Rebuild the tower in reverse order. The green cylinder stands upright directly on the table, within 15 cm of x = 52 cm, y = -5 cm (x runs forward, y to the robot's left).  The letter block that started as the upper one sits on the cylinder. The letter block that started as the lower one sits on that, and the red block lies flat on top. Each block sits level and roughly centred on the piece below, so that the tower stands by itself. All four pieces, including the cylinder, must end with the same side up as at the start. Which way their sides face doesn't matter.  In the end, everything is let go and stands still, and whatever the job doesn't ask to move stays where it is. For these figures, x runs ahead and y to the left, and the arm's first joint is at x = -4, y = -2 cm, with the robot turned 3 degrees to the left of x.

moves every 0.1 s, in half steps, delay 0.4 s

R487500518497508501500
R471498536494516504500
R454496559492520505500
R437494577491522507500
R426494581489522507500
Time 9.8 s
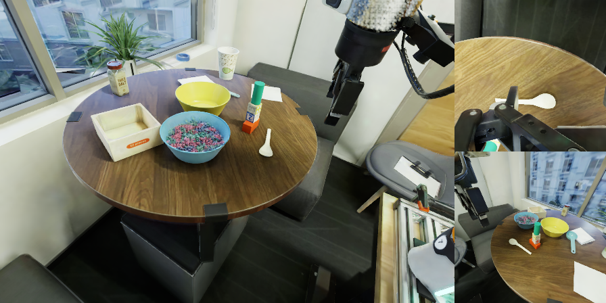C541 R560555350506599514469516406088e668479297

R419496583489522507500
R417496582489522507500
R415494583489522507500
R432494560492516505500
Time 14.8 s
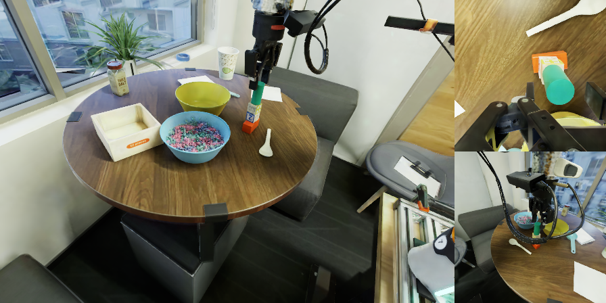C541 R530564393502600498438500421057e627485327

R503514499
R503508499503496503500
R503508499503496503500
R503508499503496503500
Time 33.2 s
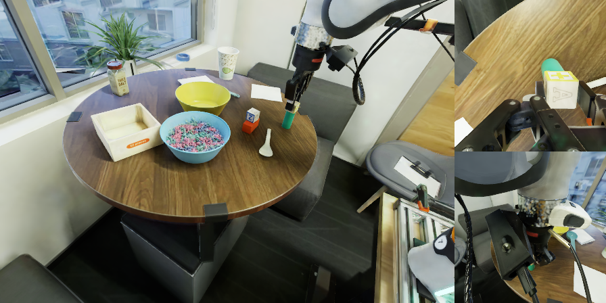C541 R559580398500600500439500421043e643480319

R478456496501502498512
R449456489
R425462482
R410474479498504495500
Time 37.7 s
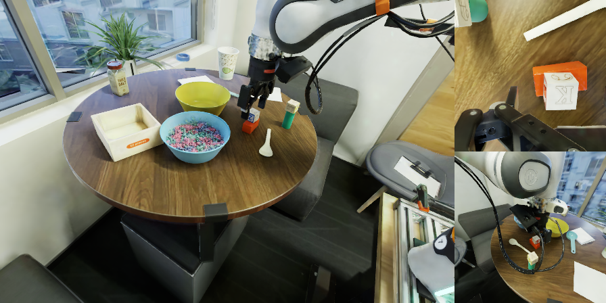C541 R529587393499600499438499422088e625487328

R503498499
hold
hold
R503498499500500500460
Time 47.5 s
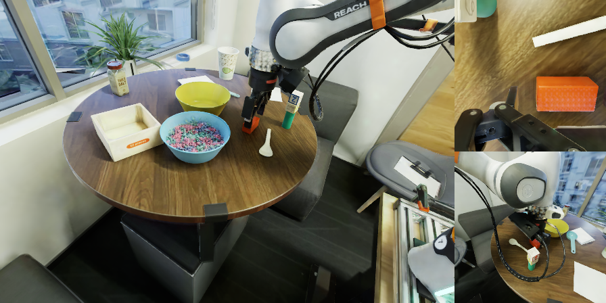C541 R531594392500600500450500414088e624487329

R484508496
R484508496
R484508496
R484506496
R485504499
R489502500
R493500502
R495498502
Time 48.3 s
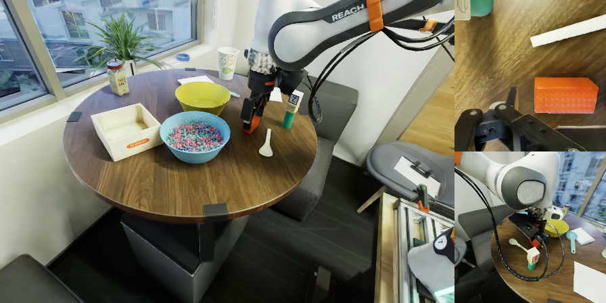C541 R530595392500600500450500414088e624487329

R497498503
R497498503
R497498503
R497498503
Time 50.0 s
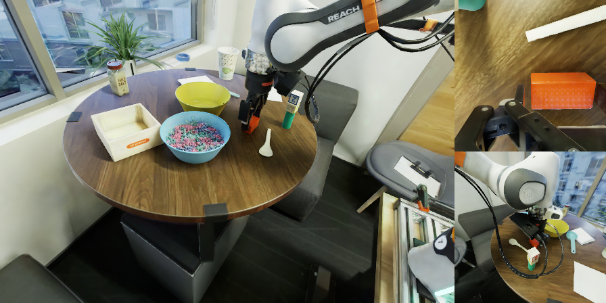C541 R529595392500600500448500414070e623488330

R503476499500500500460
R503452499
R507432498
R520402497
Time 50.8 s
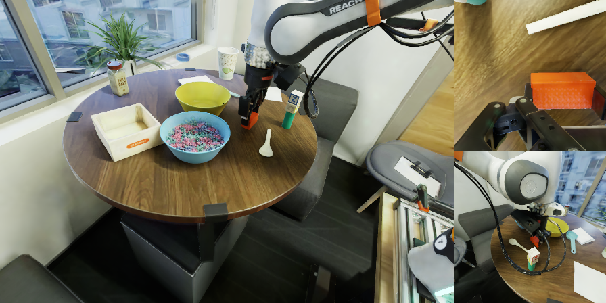C541 R528590393499600500448500414060e624487329

R604392514
R612420515498494499490
R609446511496494499490
R601468504496492499490
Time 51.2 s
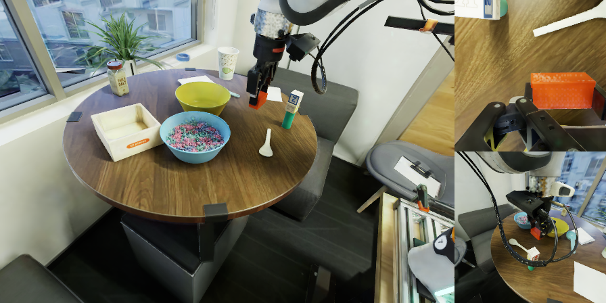C541 R532572394500600501447500415060e630484325

R579486496496492499490
R566504491496492499490
R557516490497494501490
R553522490497494501490
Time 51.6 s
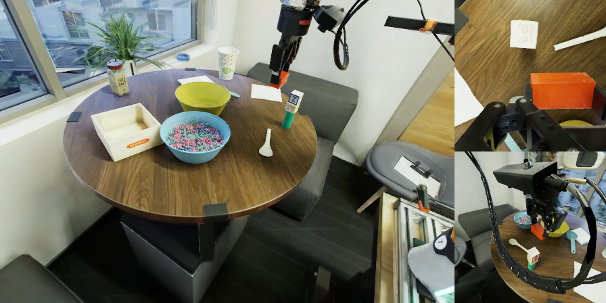C541 R545559398500600501446501416060e637481321

R549522495497494501490
R542518497499494502490
R532512495500492504490
R526512495500492504490
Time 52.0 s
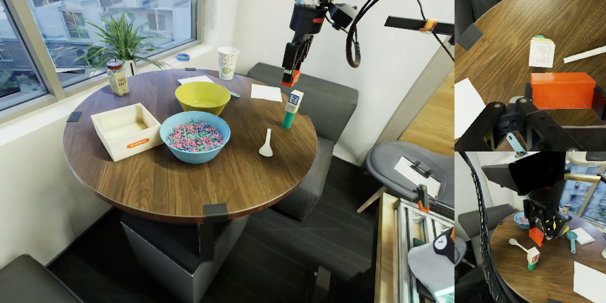C541 R553560399501600500446501416060e641480319

R521514495500494504490
R521518495500494504490
R520520497500494504490
R519516496500494504490
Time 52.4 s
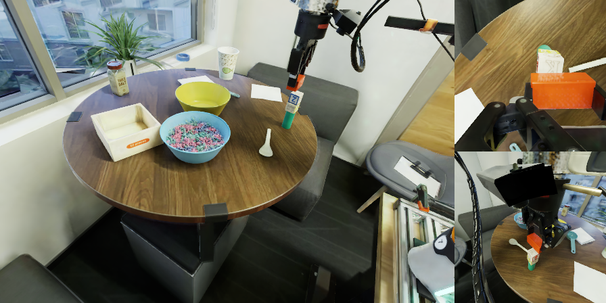C541 R556562399502600499446501416060e643480319

R517510496500494504490
R517504496500494504490
R517502496500494504490
R517500496500494504490
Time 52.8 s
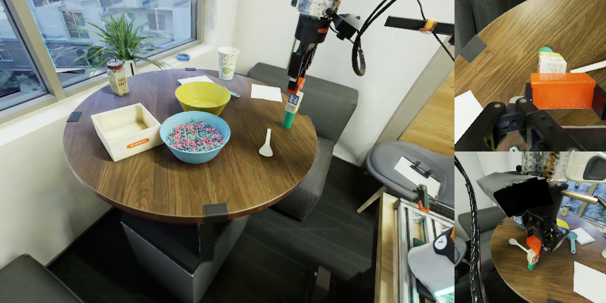C541 R557564399502600499446501416060e643479319

R517500496500494504490
R517500496500494504490
R515500495500494504490
R515502495500494504490
R515500495500494504490
R510500495
R510500495
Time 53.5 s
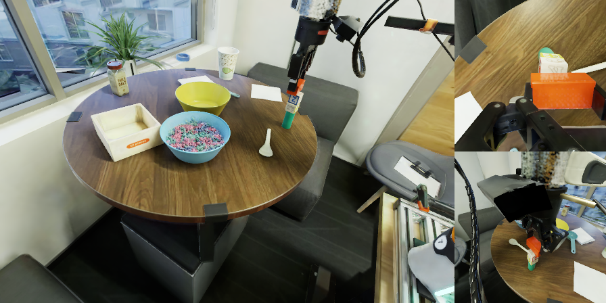C541 R557565399502600500446501416060e643479318

R508502495
R508502497
R508502497
R508500497
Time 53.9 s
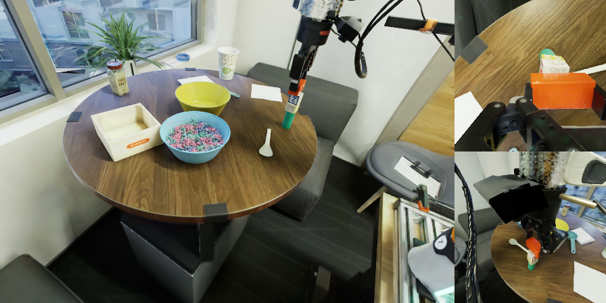C541 R558564399501600500447501415060e644479318

R508500497
R508500497
R508500497
R508500497
R508500497
R506500496
R503500497
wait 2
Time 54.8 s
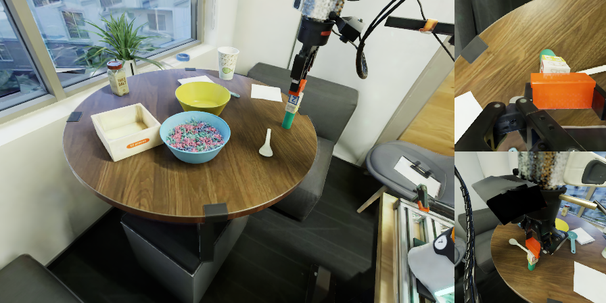C541 R558565399500600500448500414060e645479317

hold
hold
hold
R497506501
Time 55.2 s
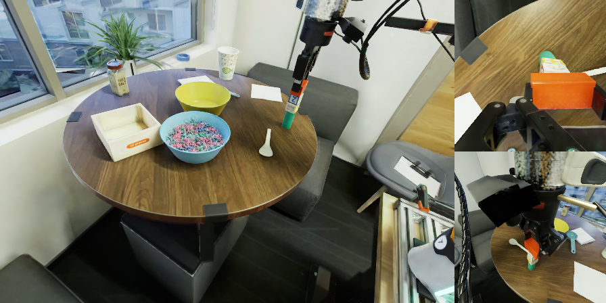C541 R559564398500600500449500414060e646479317

R497508503
R497508501501500498528
R497508501501500498528
R497506503501500498528
R497504503501500498521
R497498503501500498512
R497492503
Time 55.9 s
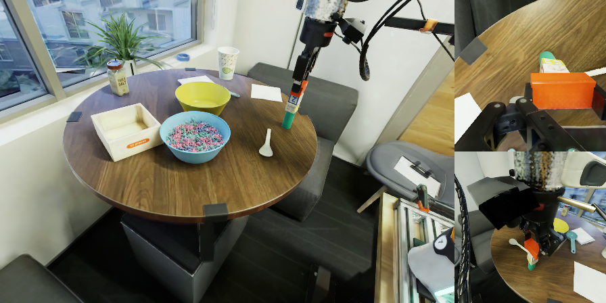C541 R559565398500600500449500414063e646479317

R497470503
R497448503
R497418501
R501398498
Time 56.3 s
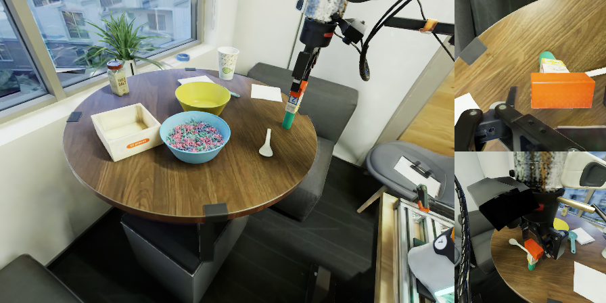C541 R559565398500600500449500414088e646479316

R501398498
R501408498
R501440498498500495500
R498468499496500494500
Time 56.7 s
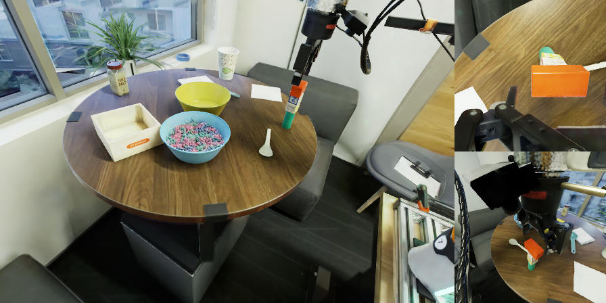C541 R559559399498600501449500414088e646479316

R498486499496500494500
R498494499496500494500
R498496499496500494500
R498496499496500494500
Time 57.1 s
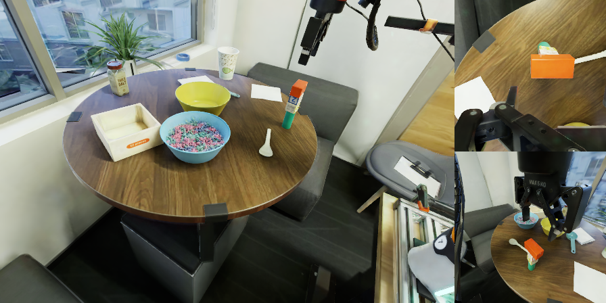C541 R559546399498600502449500414088e648478315

R498496499496500494500
R497496501496500494500
R497496501496500494500
R495496502
R495498502
R495498502
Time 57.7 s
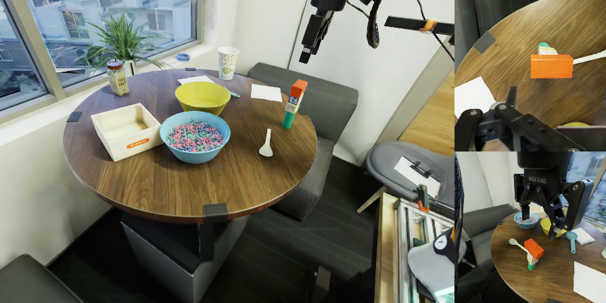C541 R559546398498600501449500414088e648478315

R495498502
R497498501
hold
hold
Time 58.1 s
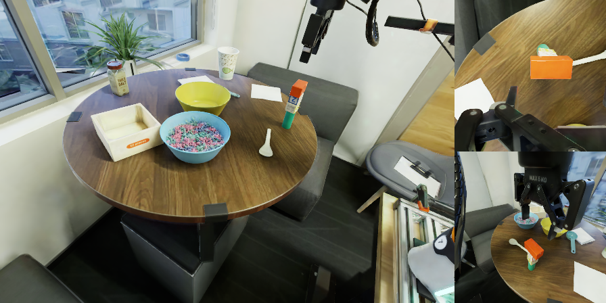C541 R559546398499600500449500414088e647479316

hold
hold
hold
hold
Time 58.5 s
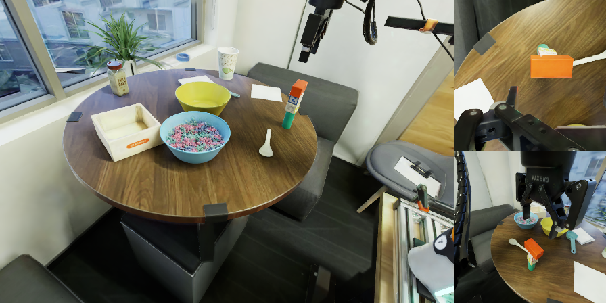C541 R559546399500600499449500414088e646479316

hold
hold
hold
hold
hold
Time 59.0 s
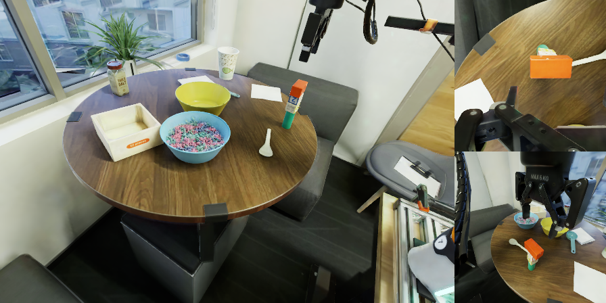C541 R559545398500600499449499414088e646479316

hold
hold
hold
hold
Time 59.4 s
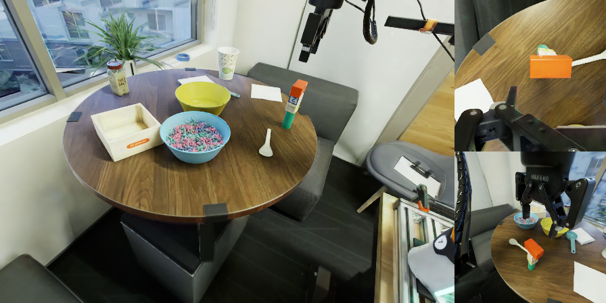C541 R559546398500600499449499414088e646479316

hold
hold
hold
hold
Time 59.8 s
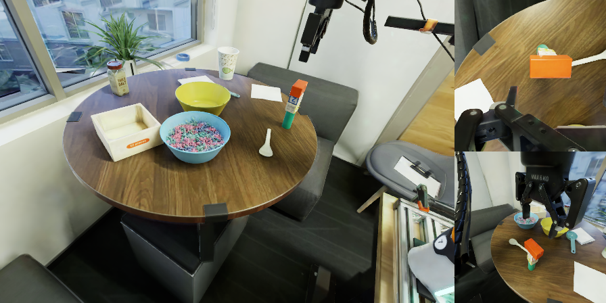C541 R559546398500600499449499414088e646479316

done
